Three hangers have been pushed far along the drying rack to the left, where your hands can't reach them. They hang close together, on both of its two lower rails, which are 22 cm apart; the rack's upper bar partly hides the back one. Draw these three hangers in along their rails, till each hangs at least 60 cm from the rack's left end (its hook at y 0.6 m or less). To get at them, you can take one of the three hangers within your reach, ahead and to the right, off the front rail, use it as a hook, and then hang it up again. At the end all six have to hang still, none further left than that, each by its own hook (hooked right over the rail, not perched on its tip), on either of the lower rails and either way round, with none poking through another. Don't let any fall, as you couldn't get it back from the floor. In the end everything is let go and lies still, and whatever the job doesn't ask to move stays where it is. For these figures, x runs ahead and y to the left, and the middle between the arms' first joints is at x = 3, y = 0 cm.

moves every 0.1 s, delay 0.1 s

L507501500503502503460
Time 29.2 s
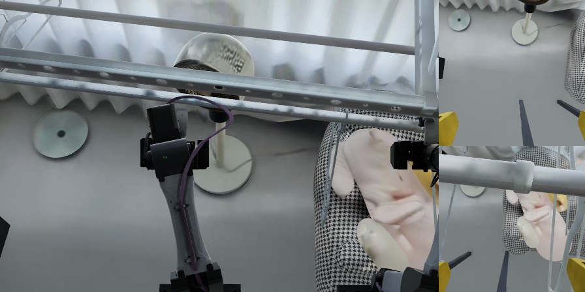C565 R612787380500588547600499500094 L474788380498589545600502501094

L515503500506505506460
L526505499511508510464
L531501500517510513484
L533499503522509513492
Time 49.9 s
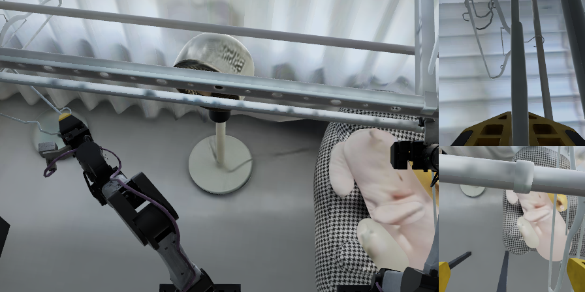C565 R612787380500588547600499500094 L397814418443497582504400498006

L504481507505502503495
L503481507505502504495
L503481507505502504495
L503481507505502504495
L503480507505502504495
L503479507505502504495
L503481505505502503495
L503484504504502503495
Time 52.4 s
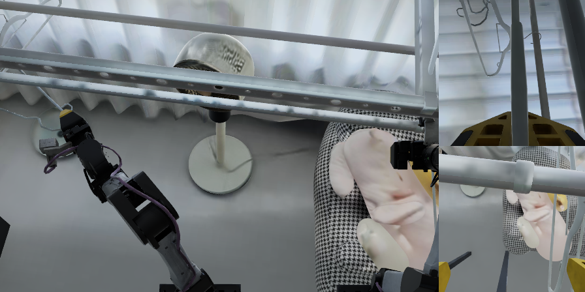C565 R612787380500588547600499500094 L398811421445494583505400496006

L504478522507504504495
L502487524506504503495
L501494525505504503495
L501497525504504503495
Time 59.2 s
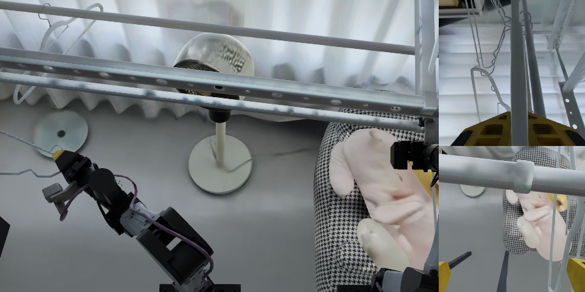C565 R612787380500588547600499500094 L397804386419499558501400499006

L478493510
L477494515501500501495
L480494514
L484494511
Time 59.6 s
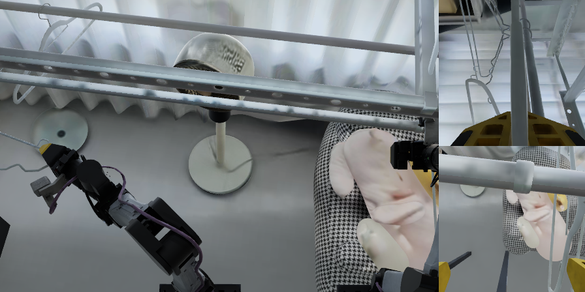C565 R612787380500588547600499500094 L389804390417499556501400499006

L489493507501501501495
L491494506
L492494505
L491494506
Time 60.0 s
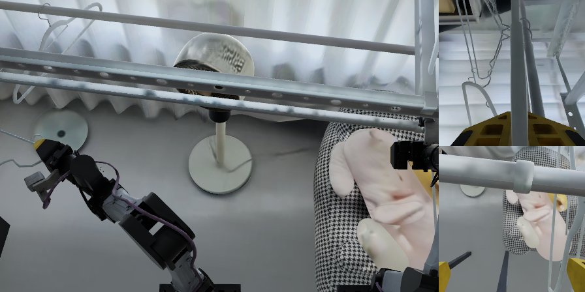C565 R612787380500588547600499500094 L386803393417498556501400499006

L491494506502500501495
L491495505
L491495505
L493493503
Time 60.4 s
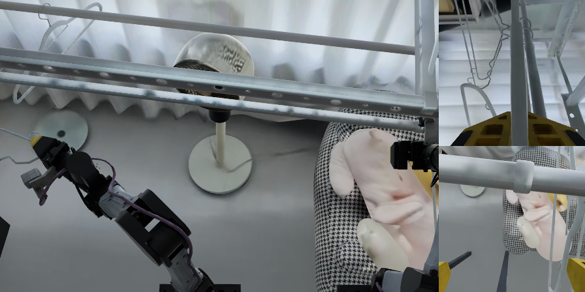C565 R612787380500588547600499500094 L384804395417498556501400499006

L495491501
L497491499
L498493499
L498493499
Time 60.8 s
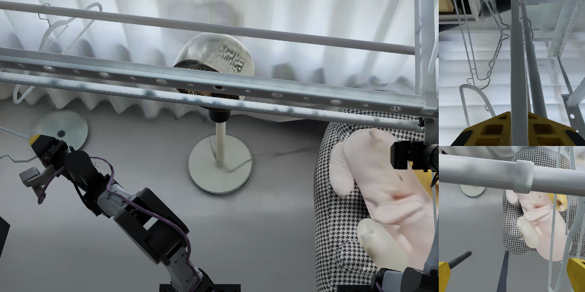C565 R612787380500588547600499500094 L383804395417498556501400498006

L498493499
L498493499
L498493499
L498493499
L498494499
L499496499
L500497499
L500497500
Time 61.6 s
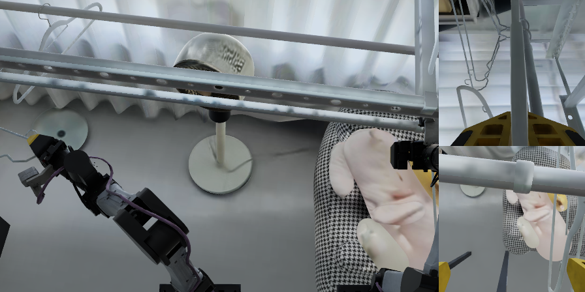C565 R612787380500588547600499500094 L382803395417497556502400497006

L500497500
L500497500
L500497500
L500497500
L500497500
L500498500
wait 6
L509500493501501501495
L519500487
L532503481501504501495
L541502479502506501495
L544497480504508503495
L546497486504511504495
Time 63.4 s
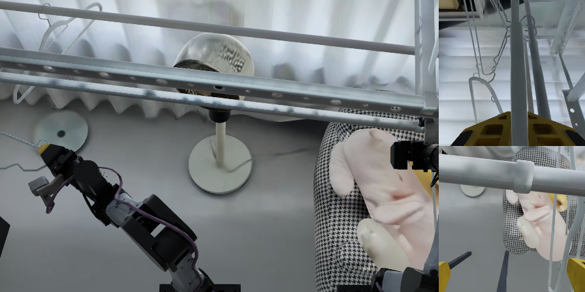C565 R612787380500588547600499500094 L390806390419499558500400499006

L548500490503514504495
L541500495503514504495
L539500504503516504495
L537501512503518504495
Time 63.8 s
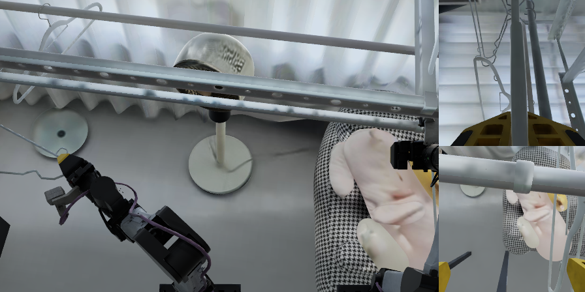C565 R612787380500588547600499500094 L402808386425498567501400497006

L534499517503519504495
L531496519503519504495
L526496520502518504495
L524500521501517503495
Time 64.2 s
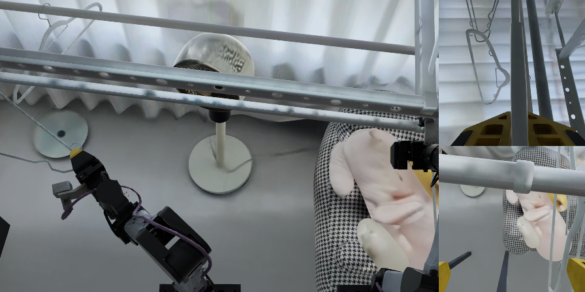C565 R612787380500588547600499500094 L409808390438494578503400494006

L521502522501516503495
L518500522501515503495
L515496518502512503495
L512494515502510503495
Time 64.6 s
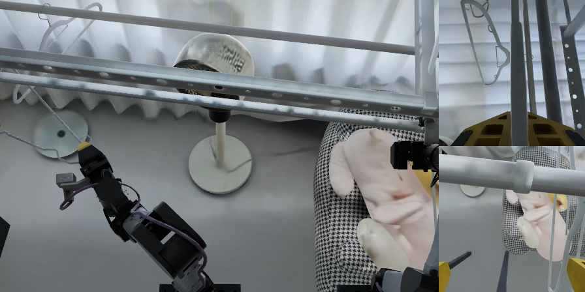C565 R612787380500588547600499500094 L413809396450494586503400495006

L510496513502508503495
L508498513502507502495
L508500512501506502495
L507500511501506502495
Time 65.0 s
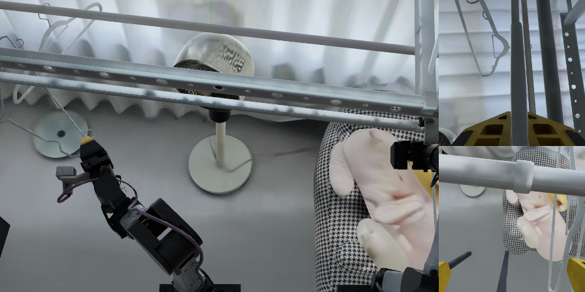C565 R612787380500588547600499500094 L415809400456493589504400494006

L506499511501506502495
L505499509501504502495
L505499506501503501495
L505498504
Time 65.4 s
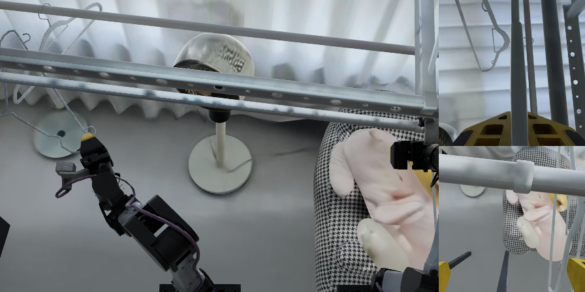C565 R612787380500588547600499500094 L415809402460493591504400493006

L505498503
L505498503
L505499503
L505499503
L504499503
L504499502
L504499502
L504499502
L504499502
L504499502
L503499502
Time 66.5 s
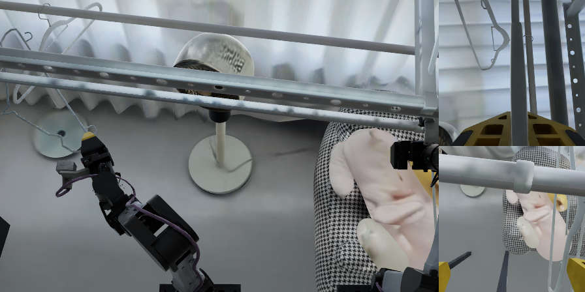C565 R612787380500588547600499500094 L416809403461492592504400493006

L502500501
hold
hold
hold
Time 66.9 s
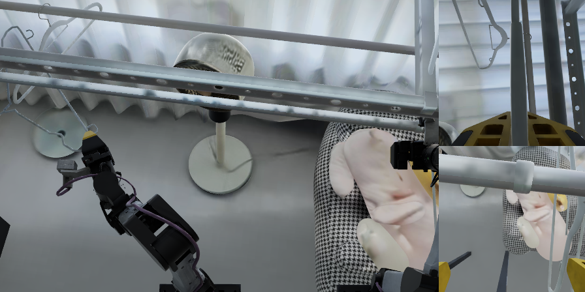C565 R612787380500588547600499500094 L416809403461491592504400492006

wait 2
L502503507500501500495
L503504513499502500495
L502504521499503500495
L499501524500503500495
L496501524500502501495
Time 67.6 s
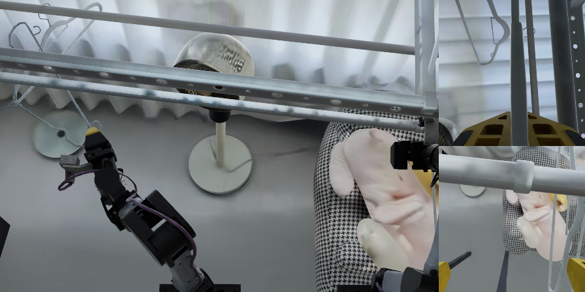C565 R612787380500588547600499500094 L417810408464492593504400492006

L495503524500502500495
L495504524500502500495
L495503524500502501495
L495503524501502501495
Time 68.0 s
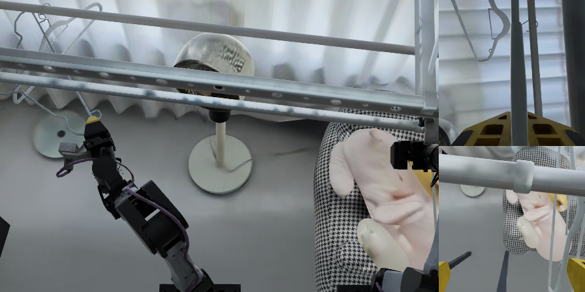C565 R612787380500588547600499500094 L417811416468491594504400492006

L495503524
L497503523501502501495
L498501521
L504498512501501501495
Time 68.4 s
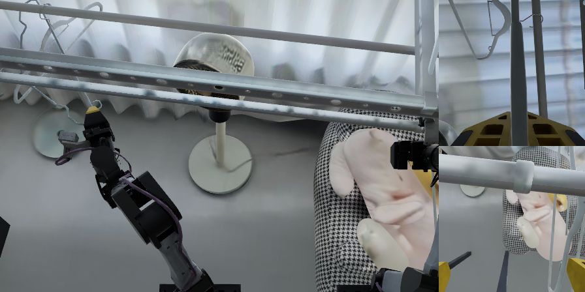C565 R612787380500588547600499500094 L416813424471490595505401490006

L510497503500501500495
L521496491499502500495
L530494481498502499495
L536490473498503500495
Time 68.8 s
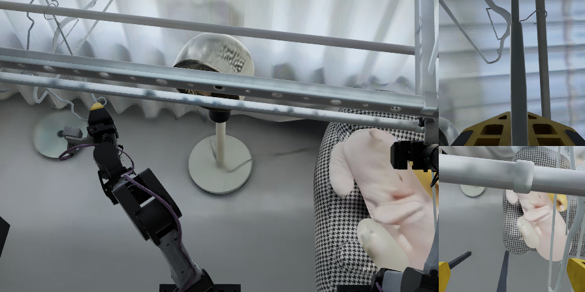C565 R612787380500588547600499500094 L419814426474490596504400491006

L538486472499503500495
L535490473499502500495
L532493473498500500495
L535497480497500500495
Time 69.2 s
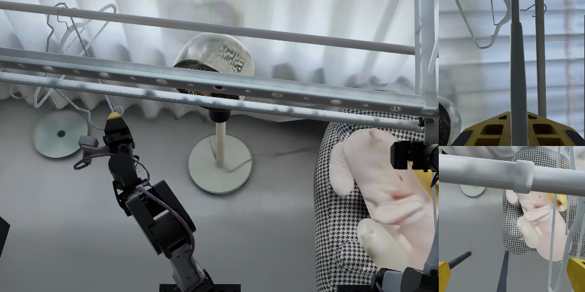C565 R612787380500588547600499500094 L433812417478493597502400493006

L538501487496500500495
L530503493496500500495
L530510498494502499495
L531515501492504498495
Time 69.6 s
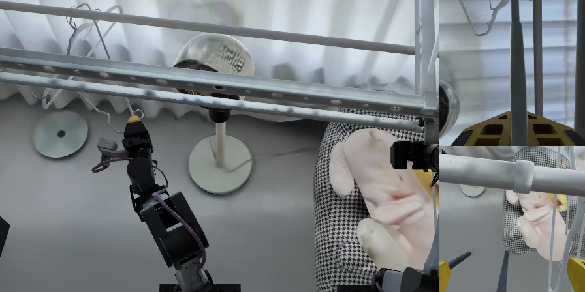C565 R612787380500588547600499500094 L445811415482493598501400493006

L527515501492503498495
L531514501492507499495
L535518501491511498495
L531519500491510498495
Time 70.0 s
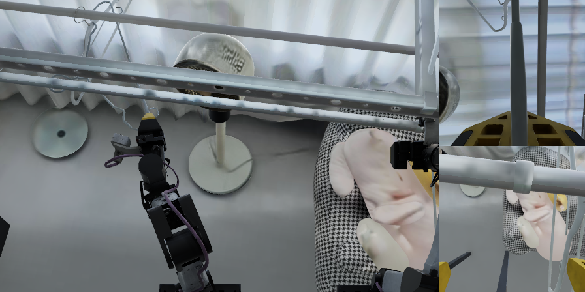C565 R612787380500588547600499500094 L454811418488496599500400496006

L532515499492512499495
L532510498494512500495
L533507497495512500495
L533505496495512501495
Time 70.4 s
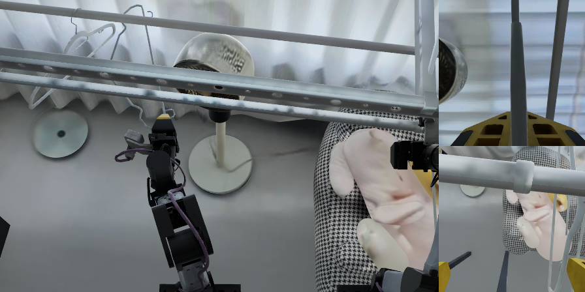C565 R612787380500588547600499500094 L466816420502502600498400502006

L528503494496509501495
L524503493496506501495
L516501492497505501495
L509501491496505501495
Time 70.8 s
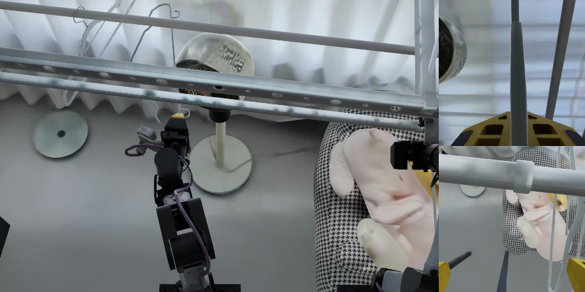C565 R612787380500588547600499500094 L474815420511503599498400503006

L488500488496503501495
L474499486496502501495
L461499480497498500495
L461498477497496500495
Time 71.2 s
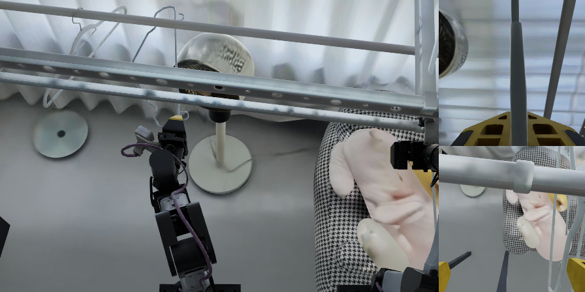C565 R612787380500588547600499500094 L468815417512505599497400506006

L472497478498497500495
L473498476498493500495
L471501475497489500495
L469503475497487500495
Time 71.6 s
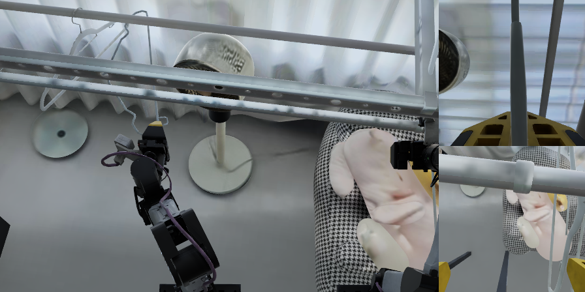C565 R612787380500588547600499500094 L458812411506504600497400504006

L467501472498484500495
L465501470498482500495
L466501469498482500495
L464499468498480500495
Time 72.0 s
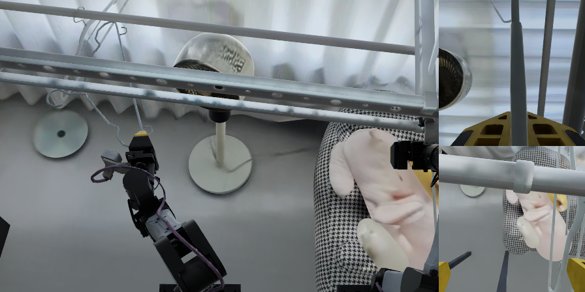C565 R612787380500588547600499500094 L449811404492504600497400504006

L463500468499478500495
L468503472498481500495
L465501472499479500495
L463499471499477501495
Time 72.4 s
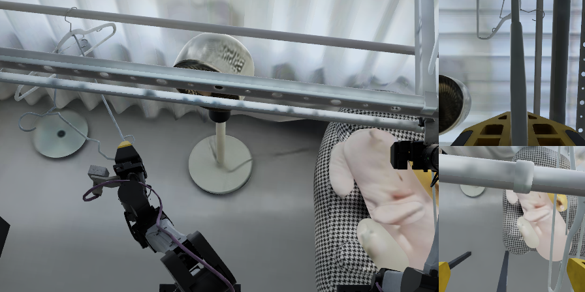C565 R612787380500588547600499500094 L439808395474502596498400502006

L469499474499480501495
L465497474500478501495
L461499474499477501495
L466501477499480500495
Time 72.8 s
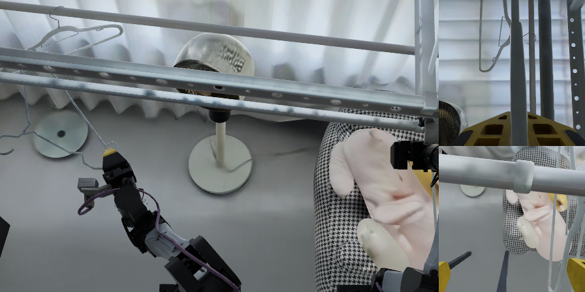C565 R612787380500588547600499500094 L429806389456500590499400500006

L463498478499479501495
L460494479500478501495
L463493482500480501495
L458490485500479502495
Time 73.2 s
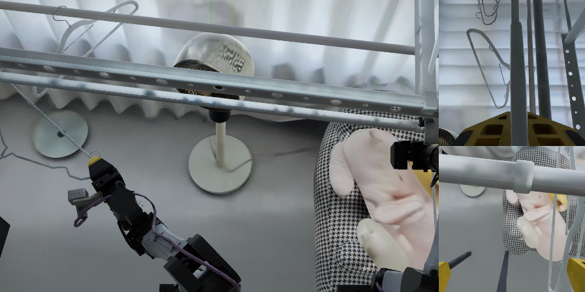C565 R612787380500588547600499500094 L419807383440501580498400500006

L455489487500478502495
L456490489500479502495
L455490494500481502495
L454491501501483502495
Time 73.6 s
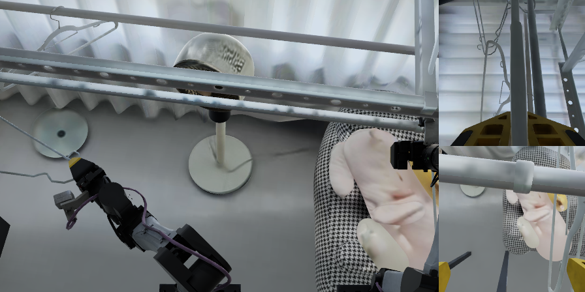C565 R612787380500588547600499500094 L408805382427501569498400500006

L451491506501484502495
L465492502500488502495
L471494505500491502495
L475494508500493502495
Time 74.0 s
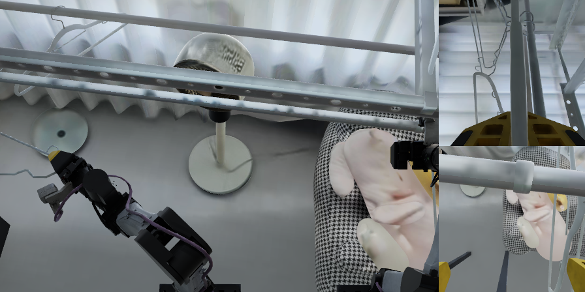C565 R612787380500588547600499500094 L396804386420501560499400499006

L473497513500495501495
L477499512499496501495
L482499509500497501495
L488498504499497501495
